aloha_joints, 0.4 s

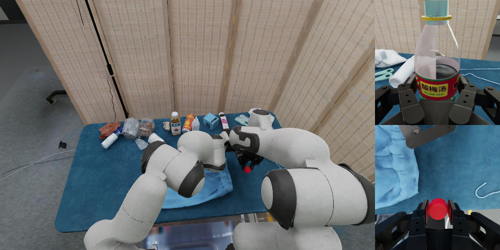R joints -14 -8 7 -146 0 123 -50, 372 -301 179, -25 2 -97, -5 -100 -1, 29. L joints -44 44 4 -96 -124 133 99, 538 -339 136, 18 -94 -30, -98 -19 1, 58. Camera -107 28 1098, 65 -3 -76, -6 -100 -1
[-0.767, 0.767, 0.076, -1.684, -2.166, 2.323, 1.730, 0.68, -0.248, -0.142, 0.118, -2.552, 0.007, 2.154, -0.875, 0.34]

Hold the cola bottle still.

[-0.769, 0.785, 0.078, -1.671, -2.159, 2.329, 1.726, 0.22, -0.224, -0.016, 0.140, -2.775, -0.002, 2.443, -0.800, 0.00]
